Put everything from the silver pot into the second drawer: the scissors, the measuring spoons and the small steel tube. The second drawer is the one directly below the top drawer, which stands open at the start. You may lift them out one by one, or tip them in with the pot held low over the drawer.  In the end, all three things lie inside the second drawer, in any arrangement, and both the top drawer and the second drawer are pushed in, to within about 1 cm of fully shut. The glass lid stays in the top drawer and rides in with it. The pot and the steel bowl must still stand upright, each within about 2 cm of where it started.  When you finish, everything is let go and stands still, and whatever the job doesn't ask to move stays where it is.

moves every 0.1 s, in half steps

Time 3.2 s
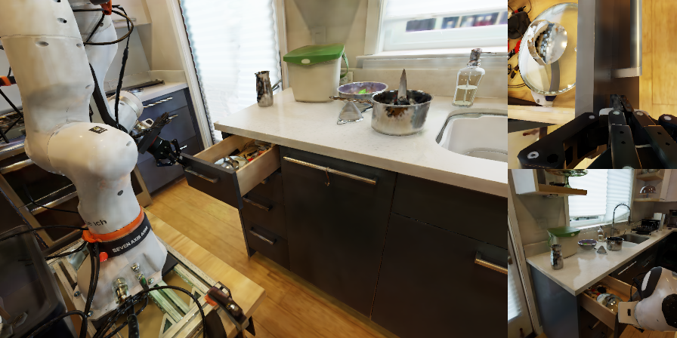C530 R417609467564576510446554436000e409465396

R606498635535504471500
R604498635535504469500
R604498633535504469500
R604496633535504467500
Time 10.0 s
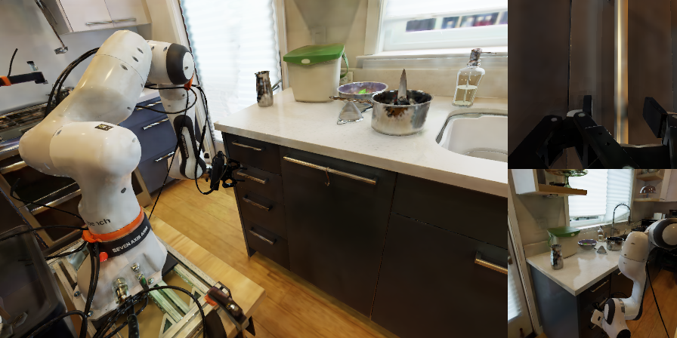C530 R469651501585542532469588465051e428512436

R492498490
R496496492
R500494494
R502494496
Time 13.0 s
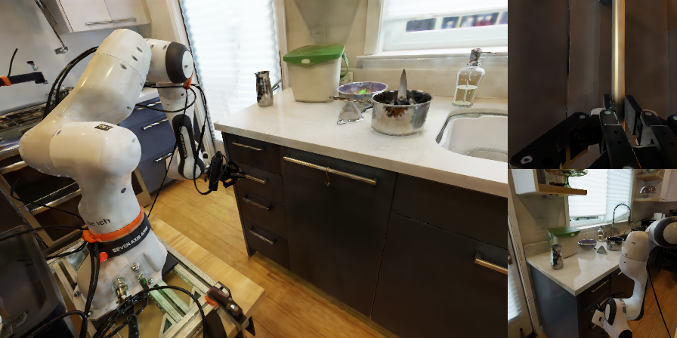C530 R467650499585543532469588464013e428510435

R424504416481500517490
R401504389475502523490
R386504373469502527490
R378506362467504529490
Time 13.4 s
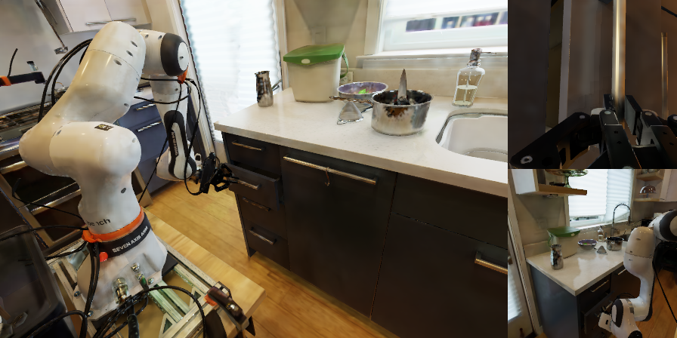C530 R458650488581551529464582456013e426504433

R376506362467504531490
R380506365469504531490
R382506369469504531490
R390506375471504527490
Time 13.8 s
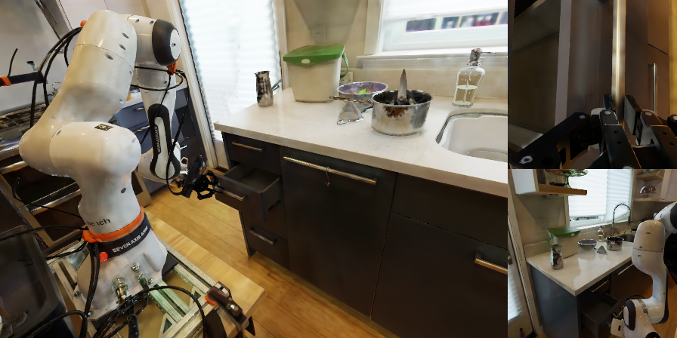C530 R443650470575563521455572446013e424497429

R395508381473504525490
R403508391477504523514
R409508399479504521505
R420508412481504517508
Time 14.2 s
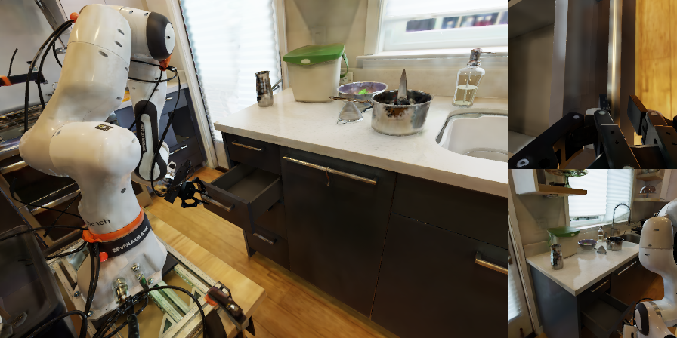C530 R430650456569571516450562440020e421492427

R434504428486504514500
R446506440488506514500
R457504455490506510500
R467504465492508510500
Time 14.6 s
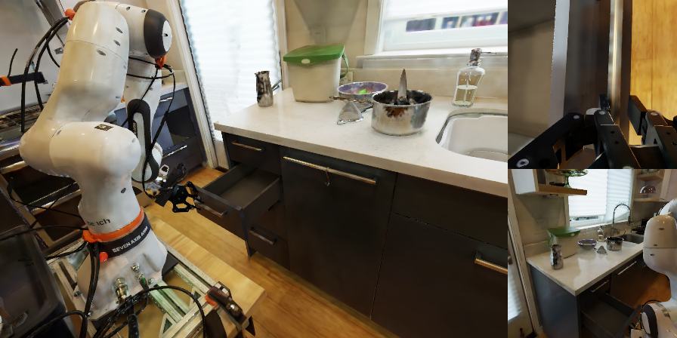C530 R424650449566574513448558437021e420491426

R473506473494508508500
R479506479494508506500
R481506481496508506500
R482506483496506506500
R482506483496506506500
R482506483496506506500
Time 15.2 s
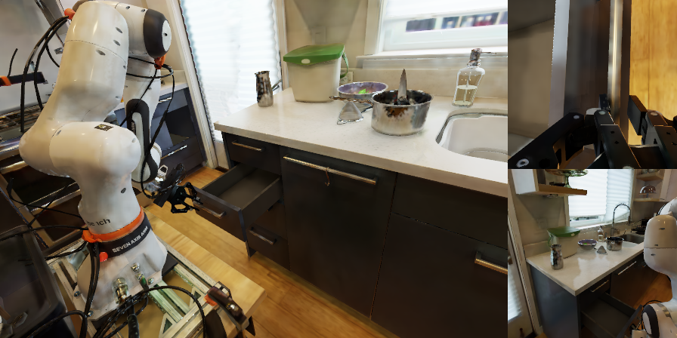C530 R423650448566574513448557437021e420490426

R482506483496506506500
R482506483496506506500
R486506488496504504500
R490506492
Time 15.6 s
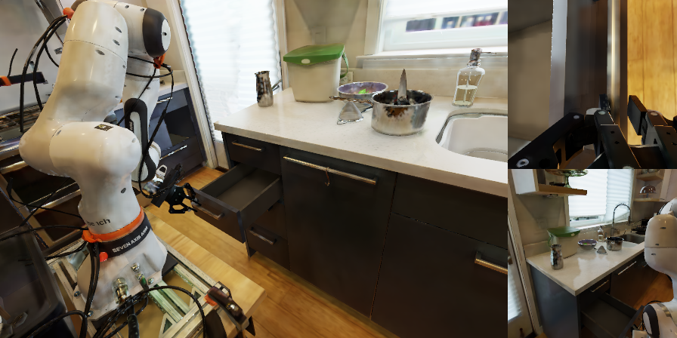C530 R422650447565575510445555437021e420490425

R494506496
R498506500
R500506502
R500506502
R500506502
R500506502
R500506502
R500506502
R500506502
R500506502
R500506502
R496496502
R490488502
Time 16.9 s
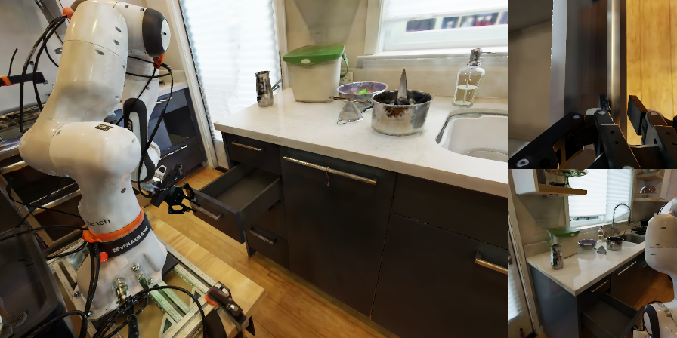C530 R421650446565576509445555437021e420489425

R482470499
R474452501
R476418507502498500505
R484388514504498498505
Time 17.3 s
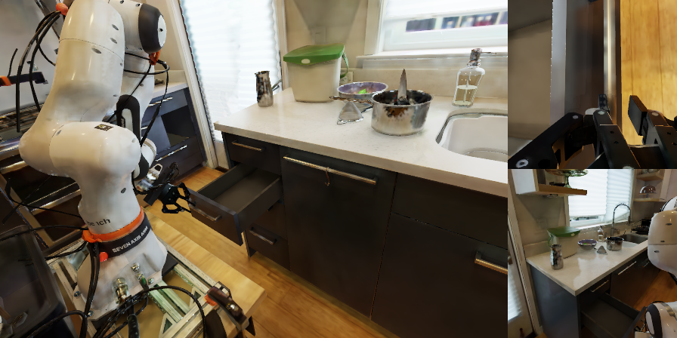C530 R416647444563578506442551436025e418485421

R503352520506496496500
R525322527508496492500
R561310528506498490500
R587308524504498490500
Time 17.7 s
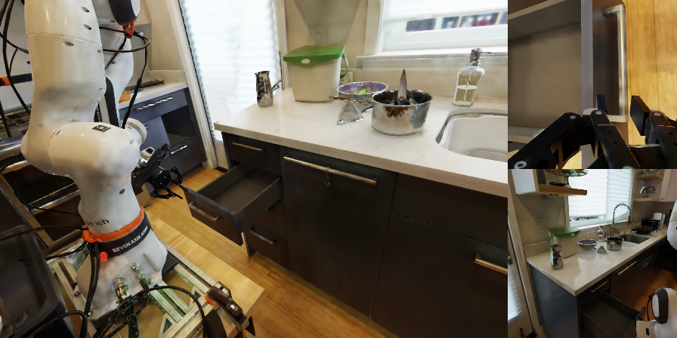C530 R415628445561579504441549436026e412471404

R625318520502502488504
R652330512500504486500
R672342507496506486506
R682354503492506486500
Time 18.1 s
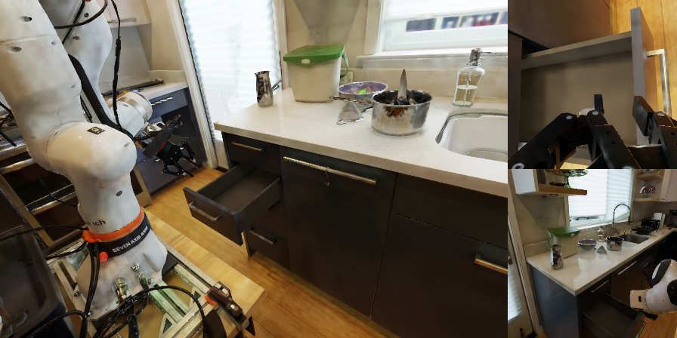C530 R433606447564577500440549437032e404460380

R684360501490508488506
R682366499488508488500
R678368499488510490506
R678368503488510490500
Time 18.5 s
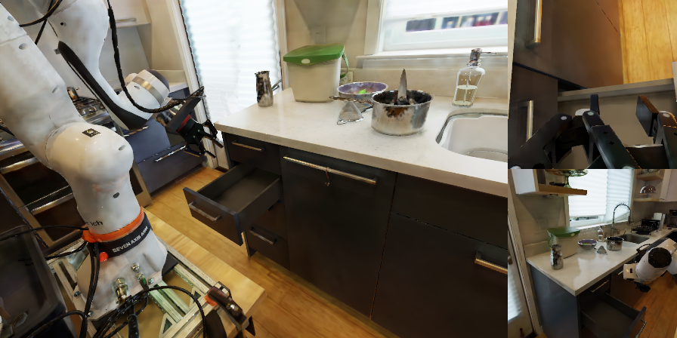C530 R458589447566575493439548437039e401458367

R680366505486512490505
R684366503482512487500
R684368499480514487505
R684372499480514487500
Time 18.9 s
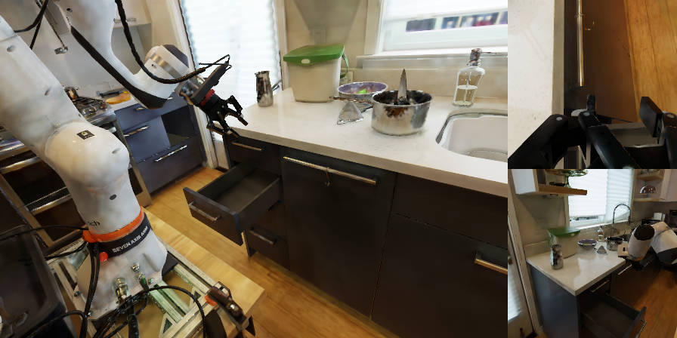C530 R482572447568572486438546437045e402458365

R688384495478514487500
R692398495476512487500
R700418494472510485500
R708432494471506481500
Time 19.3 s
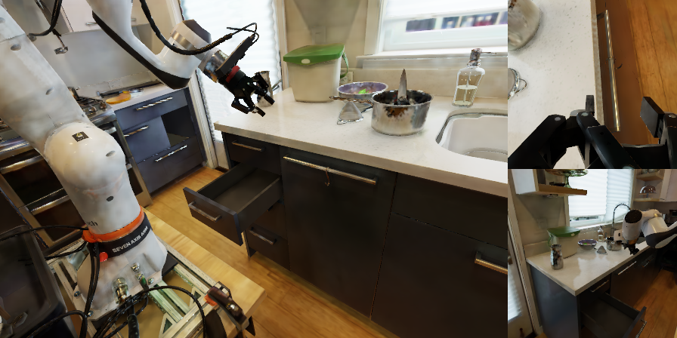C530 R506558445570568479438544436046e407458368

R718450490469502479500
R724462486467500477500
R729470483465498475500
R733476483465496473500
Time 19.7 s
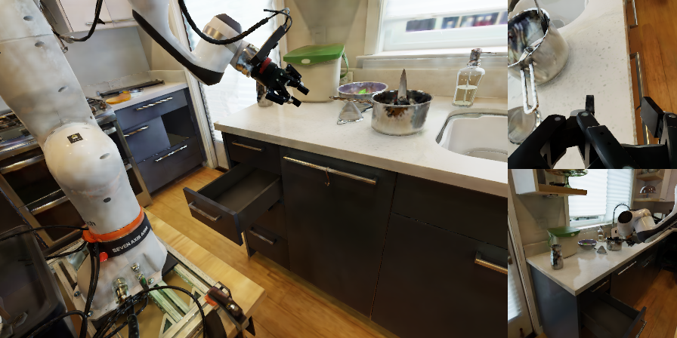C530 R534553443576558473443541428046e420460377

R735478485465496473500
R735480485465494471500
R724480488467494473500
R714480490471492473500
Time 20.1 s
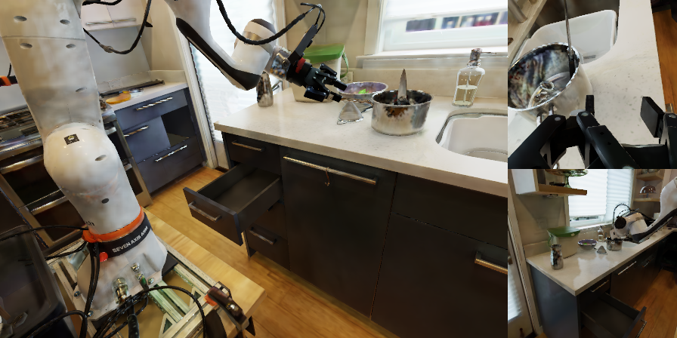C530 R562552439583545468451535420046e435466385

R686480493475494477500
R660478495479494479500
R624478500484496484500
R596476501488498486500
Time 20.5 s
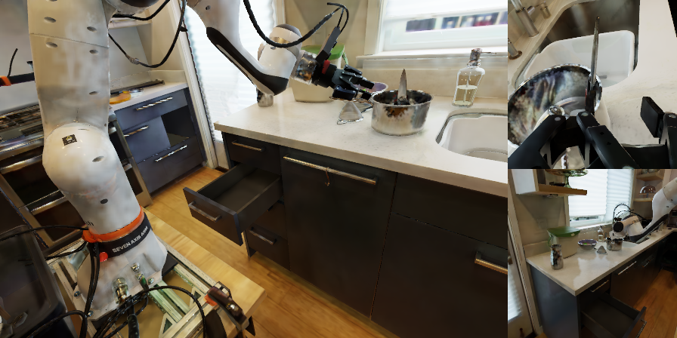C530 R580553438587538467455530416046e445473390

R570474502490500488500
R552474499492500488500
R542474497494500488500
R538474495494500490500
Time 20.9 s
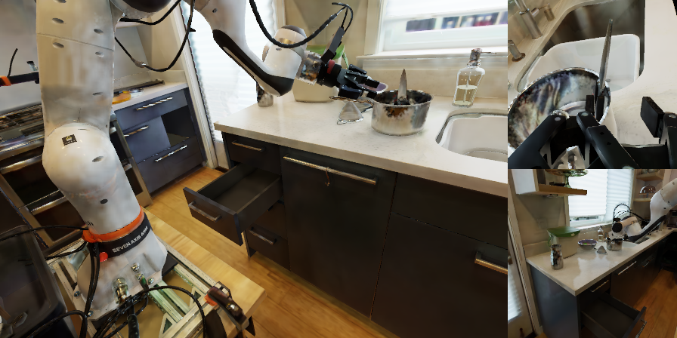C530 R584553439587537467456530415046e447475391

R536476493494502490500
R536476493496502490500
R530480493496502492500
R522488493496502494500
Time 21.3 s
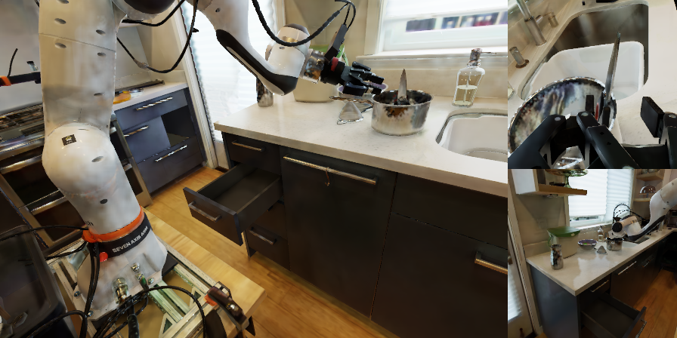C530 R587550438588533467457530415046e448476391

R510494494
R502498498
hold
R494498500
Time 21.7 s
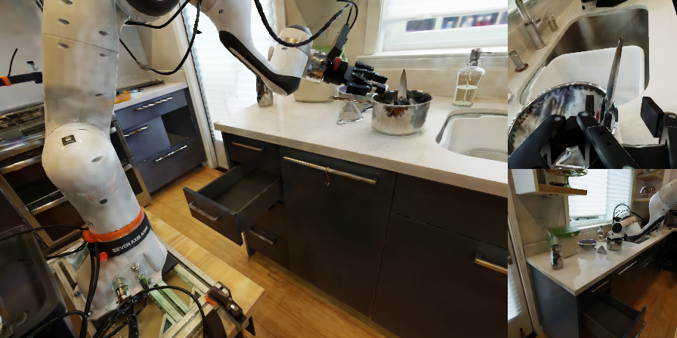C530 R589550438589532466457529415046e449477392

R494498502
R494498502
R494498502
R496498500
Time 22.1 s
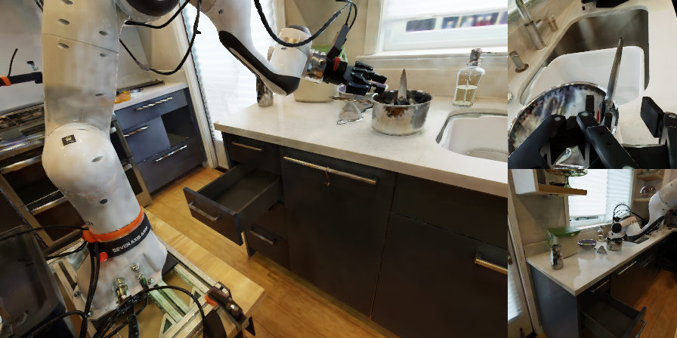C530 R588550438589532466457529415046e449477392

R496498498
R496498498
R496498498
R508504492504500500500
R520508489504498498500
R543516481506496498500
R563526478508494498500
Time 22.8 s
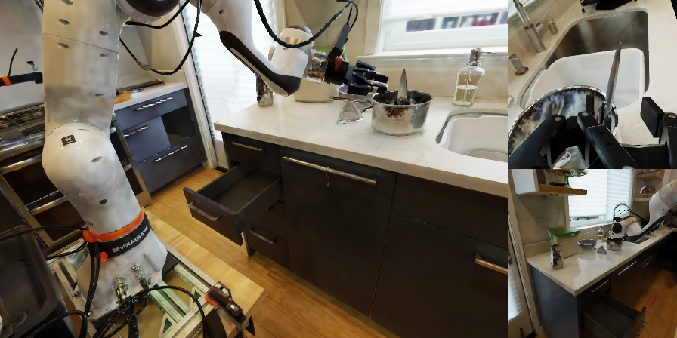C530 R590550436589531466457531415046e450477392

R573534478508494500500
R577536482506496500500
R566532492504496500500
R558528500504494500500
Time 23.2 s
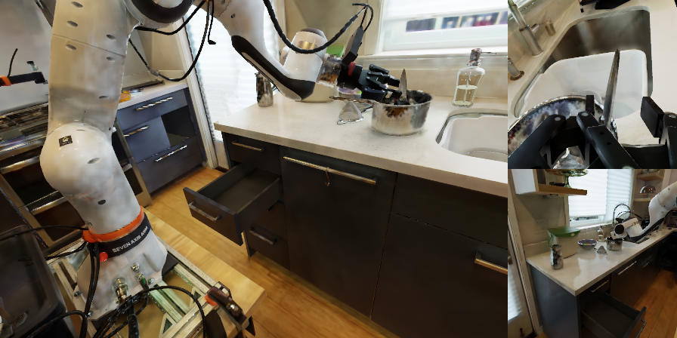C530 R598553432589531467457532415046e455480392

R546522507504494500500
R536518507504494502500
R528514507504496502500
R522510507504496502500
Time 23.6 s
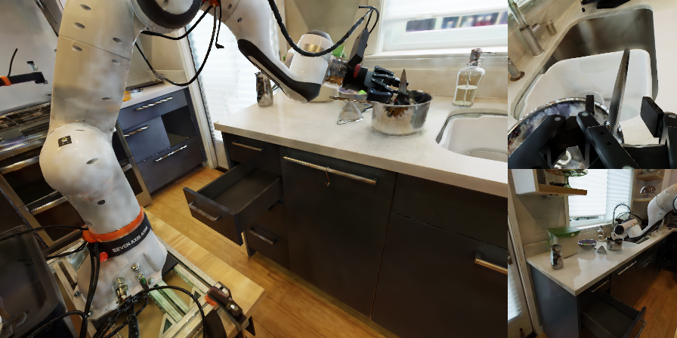C530 R601554432589531467458532415046e457483392

R518510507504496502500
R516510506502494502500
R514512506502494502500
R514512504502496502500
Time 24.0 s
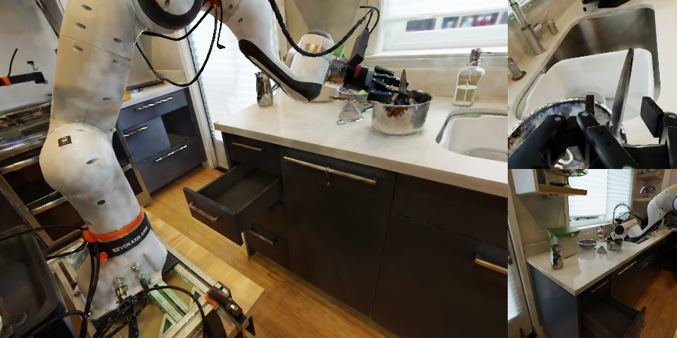C530 R602555432589531468458533415046e457483392

R512510502
R510506502
R506504502
hold
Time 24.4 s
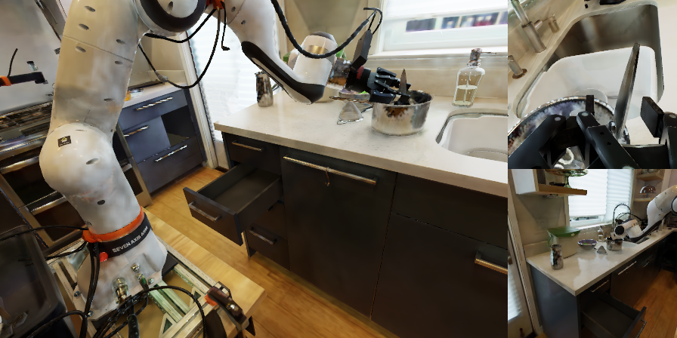C530 R604556432590532469459533415046e458484393

hold
hold
hold
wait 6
R498498500500500500460
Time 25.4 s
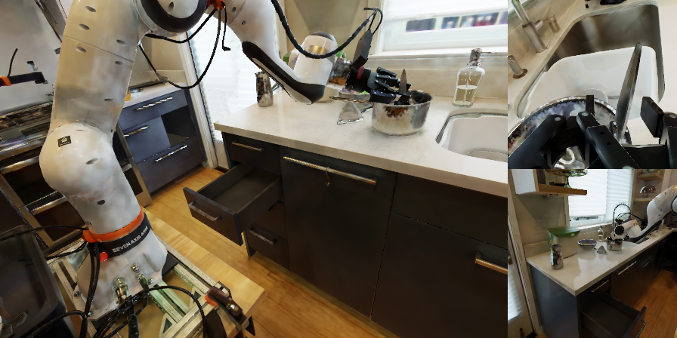C530 R604556432590531469459533415044e459484393

R498498500500500500460
R498498500500500500460
R498498500500500500467
R498498500500500500477
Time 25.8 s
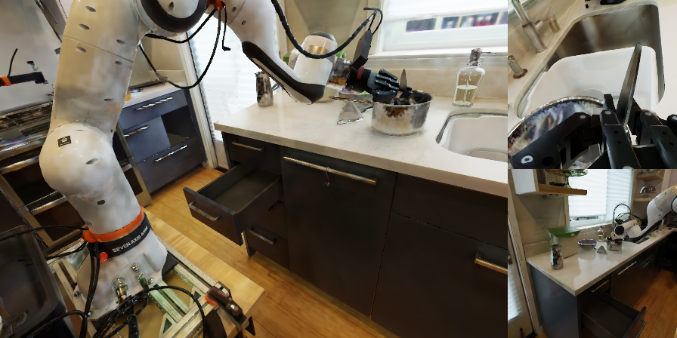C530 R604556432590531469459533415010e458484393

R498498500500500500487
R498498500500500500493
R498498500500500500494
R498498500500500500494
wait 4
R494478500
R492458500
R488418500
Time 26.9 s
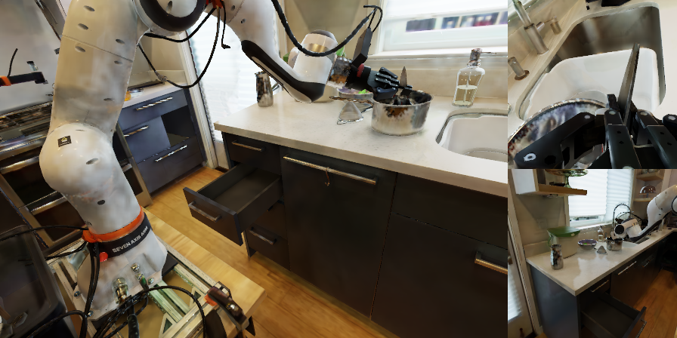C530 R604553433590531469460533415006e458483392

R482386497
R474366495
R466358495
R440382498508506506494
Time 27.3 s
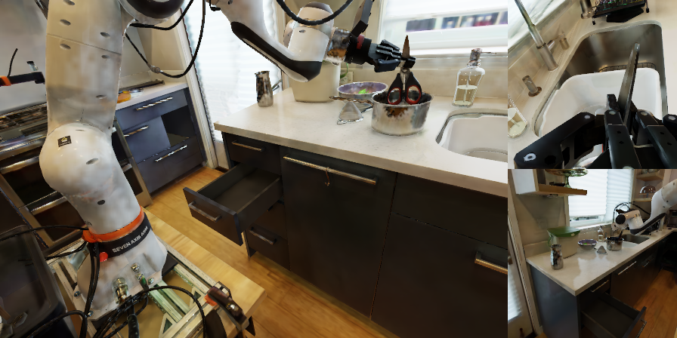C530 R602533433591530470460534415006e452477389

R416412504514512506494
R376462510524522509494
R341498515530530509494
R313528519538536509494
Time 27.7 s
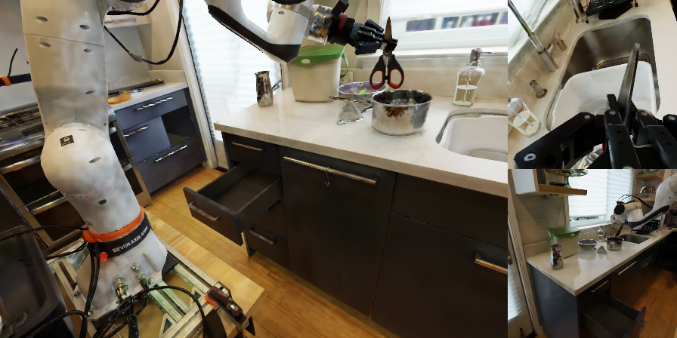C530 R588524438587536467453543423006e442470386

R299540518542538507494
R294544514544540507494
R294542510544542507494
R296540508544542507494
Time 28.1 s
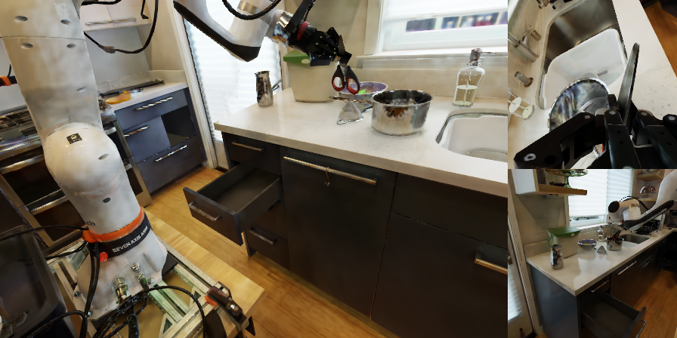C530 R560530445580547461440556443006e431465385

R298538508544542505494
R300540508544542505494
R302542508544544503494
R308548507544546503494
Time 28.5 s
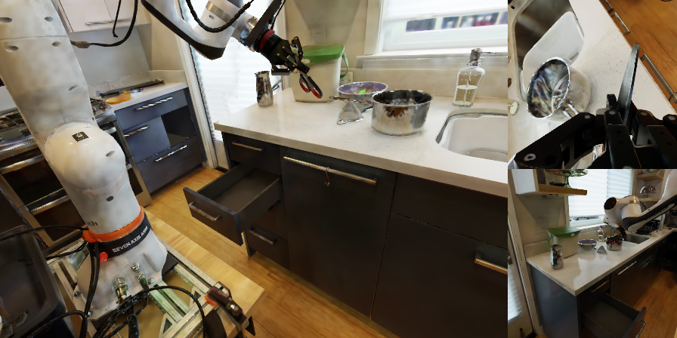C530 R531536450571558460430564469006e421462381

R312554505544548501494
R318566501546552499494
R322574497546554499494
R326586493544558497494
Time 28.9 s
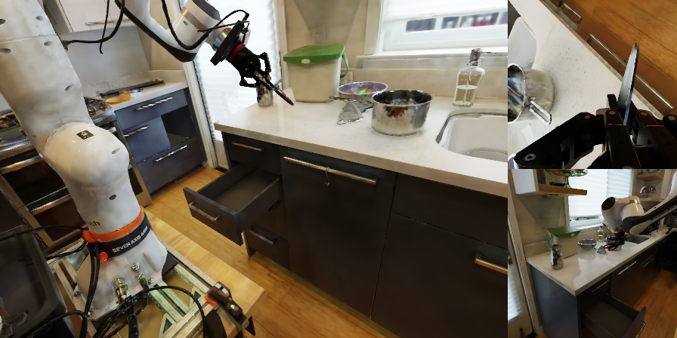C530 R504547455561569460426567503006e415460379

R330592489544562495494
R334600487544566493494
R338606485544568493494
R342610488544566493494
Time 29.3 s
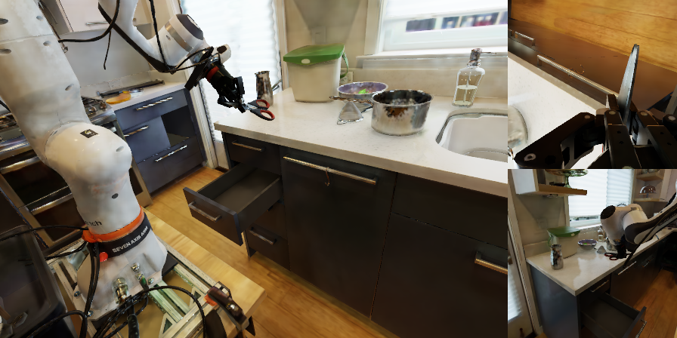C530 R480562456550577460434564540006e412460379

R346612492544564493494
R362620496542560493494
R376626496538554495494
R402640501532546497494
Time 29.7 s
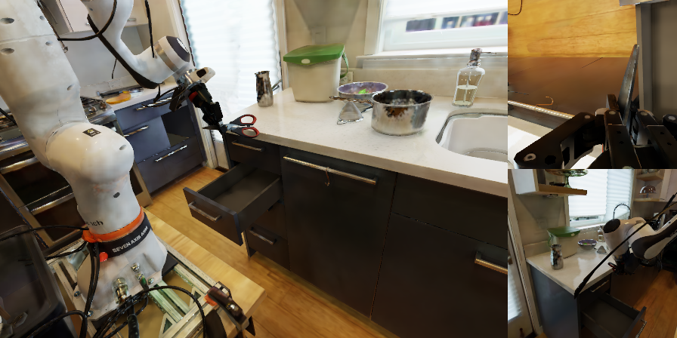C530 R460580456543583465451554569006e411460381

R420654504526542499494
R444672508518534501494
R464682513512526500494
R485694518506518500494
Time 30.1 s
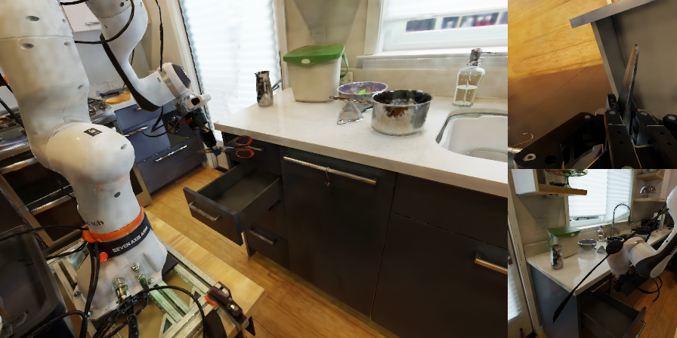C530 R451602457539587469462546580006e416464391

R499704520504512500494
R509706522502510502494
R513708528500508502494
R513690530498508500494
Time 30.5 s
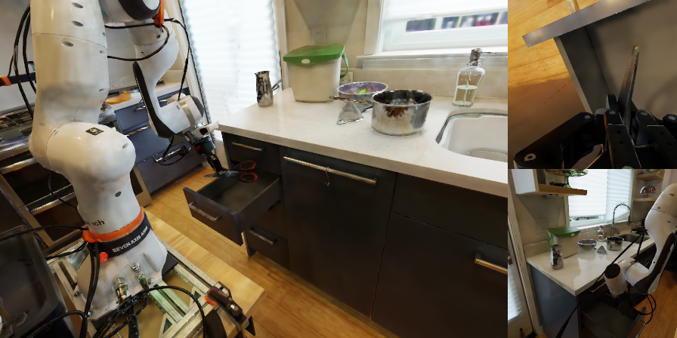C530 R451630458536588469464544583006e427476408

R513676530498508498494
R509640526498506498494
R507610522
R507578518
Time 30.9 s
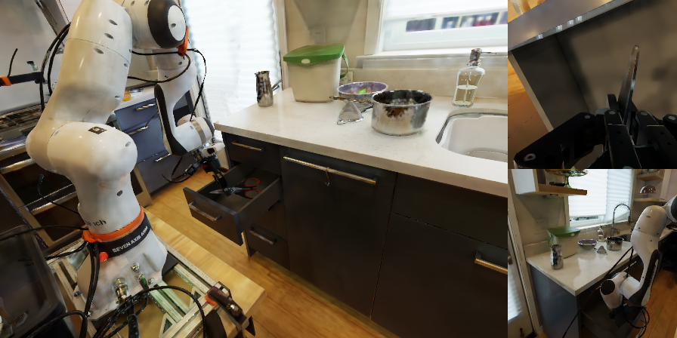C530 R452650460535588468465544583006e433490421

R508554514
R508536512
R508528508
R508520506
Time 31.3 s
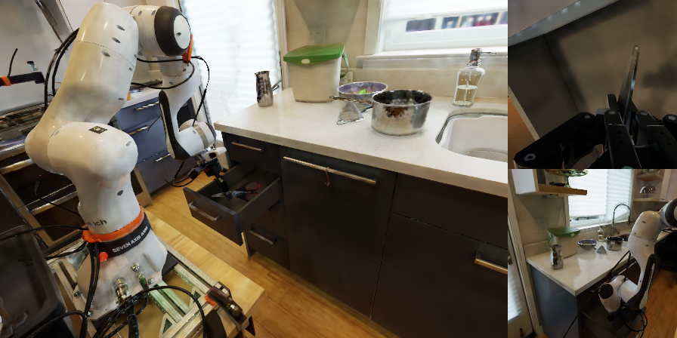C530 R452654461535588468465544583006e434494424

R506516504
R506514502
R506512502
R504512502
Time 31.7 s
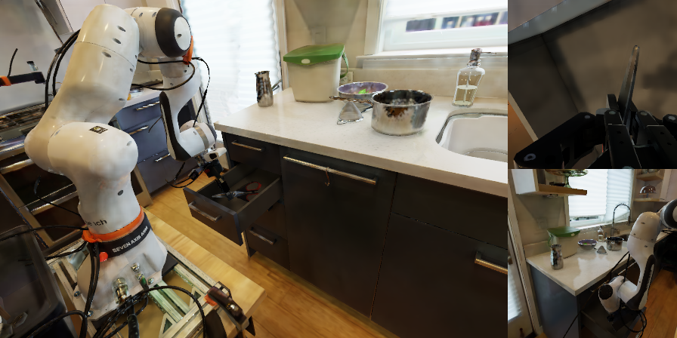C530 R453655462536588468466544583006e433495425

R502508502
R502504500
hold
hold
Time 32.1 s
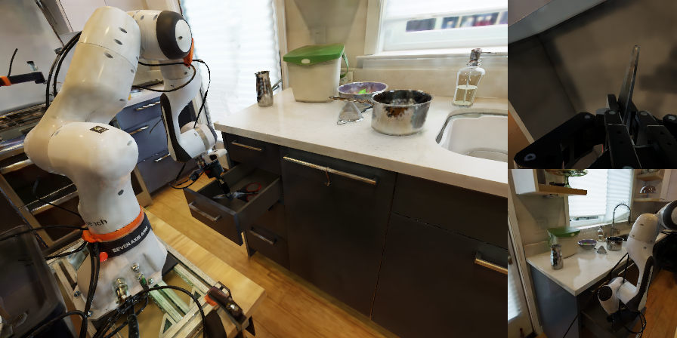C530 R453656462536587468467544583006e433496426

hold
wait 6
R500498498500500500540
R500498498500500500540
R500498498500500500538
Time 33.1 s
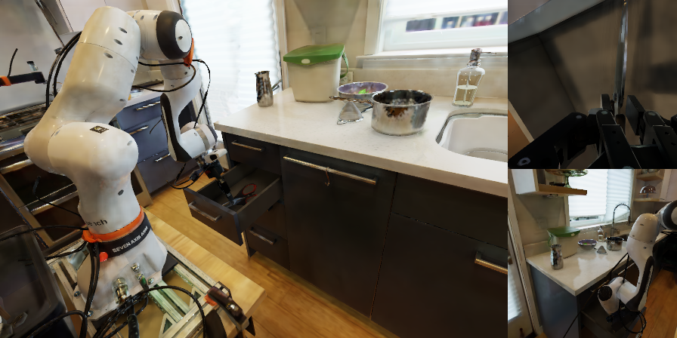C530 R453656462536587468467544583023e433496426

R500498498500500500528
R500498498500500500518
R500498498500500500509
hold
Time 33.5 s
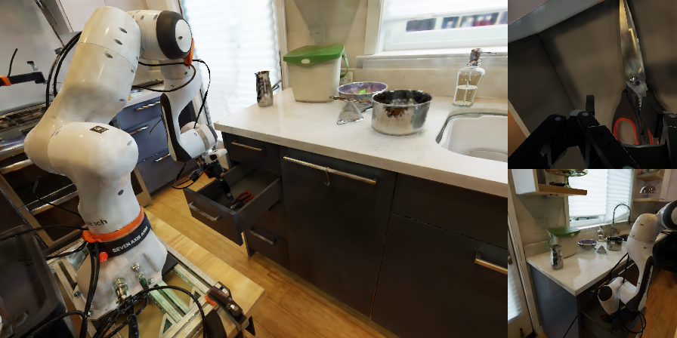C530 R453656462536587468467544583046e433496425

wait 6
R496484500
R492468504
R488438508
R482410509
R486374506
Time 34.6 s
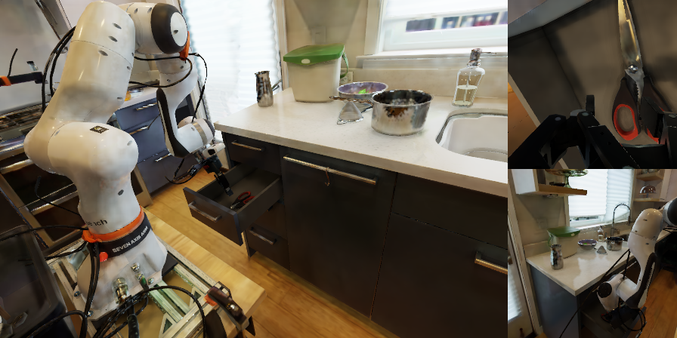C530 R453649465538587469468544584046e431491422

R494346502
R508322494
R518308489
R524302485
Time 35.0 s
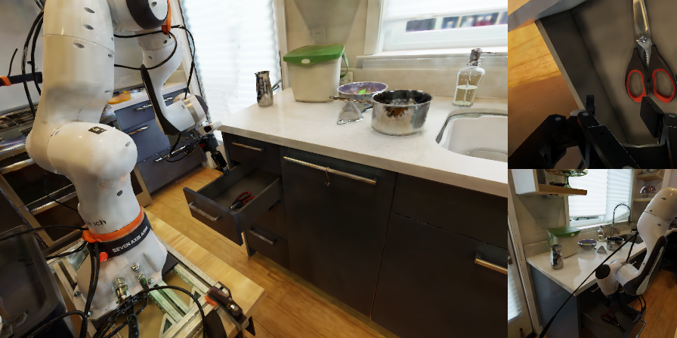C530 R455624467538587468469544584046e426477410

R525302483
R527308483
R527316483500498504500
R541332481502500502500
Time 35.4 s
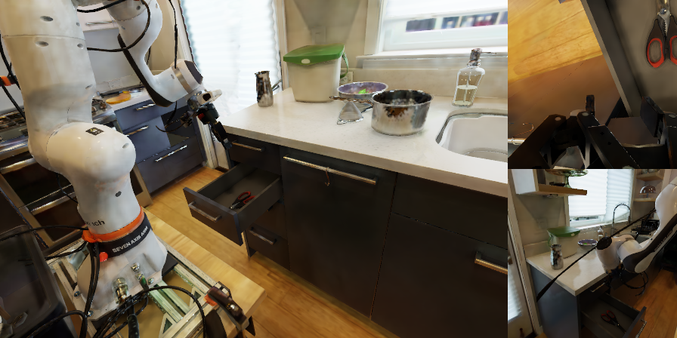C530 R462595466539586469470544584046e419465393

R553344479506502500500
R575364476508506498500
R593378475512508494500
R617396473516512492500
